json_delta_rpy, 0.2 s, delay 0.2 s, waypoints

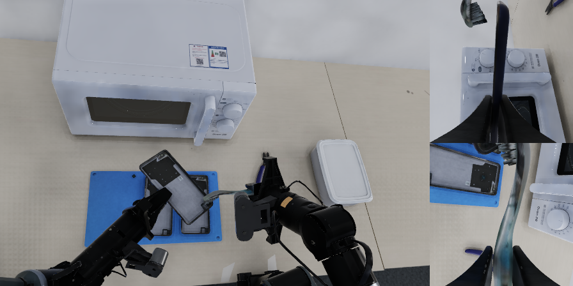R 188 -243 221, 51 18 -84, 84 10 53, 15. L 186 -63 209, 70 -70 -15, -10 11 -99, 6. Camera -5 -10 867, 41 -22 -88, -8 -98 21

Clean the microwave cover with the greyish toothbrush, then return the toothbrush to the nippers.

{"right": {"position": {"x": 1.0, "y": 4.4, "z": 31.6}, "rotation": {"roll": 0.2, "pitch": 0.6, "yaw": 0.0}, "grip": 0.00}, "left": {"position": {"x": 0.1, "y": 0.5, "z": 0.0}, "rotation": {"roll": -4.9, "pitch": 5.2, "yaw": 0.6}, "grip": 0.00}}
